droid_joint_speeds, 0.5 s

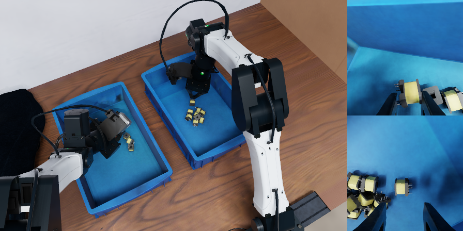R joints -9 132 111 -66 -9 -64, 458 -304 74, 9 14 -99, 81 -58 -1, 30. L joints -24 125 73 9 26 42, 451 -41 53, 41 -67 -62, -91 -29 -28, 21. Camera -16 12 834, 47 -24 -85, -46 -89 0

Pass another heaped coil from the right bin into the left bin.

[0.01, 0.07, -0.15, 0.19, 0.01, 0.01, 0.67, 0.00, 0.00, 0.00, 0.00, 0.03, 0.00, 0.65]
